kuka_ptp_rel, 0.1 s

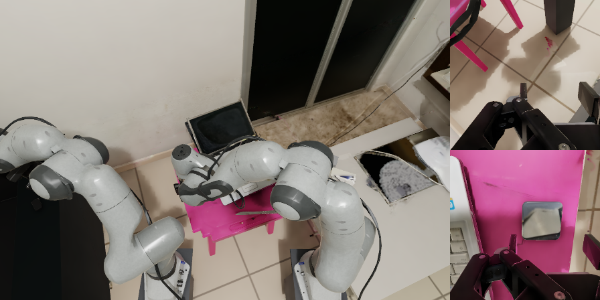R joints 52 25 8 -117 -5 141 45, 305 212 248, 1 0 -100, -34 94 0, 77. L joints 36 40 34 -82 -23 75 19, 288 753 353, -18 -60 -78, -84 50 -19, 60. Camera -190 40 1388, 53 3 -85, 1 -100 -2

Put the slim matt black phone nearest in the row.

R: GRIP(75.9)
L: PTP_REL {A1 0.91, A2 1.13, A3 -0.02, A4 2.20, A5 0.55, A6 0.21, A7 0.85}
L: GRIP(59.6)
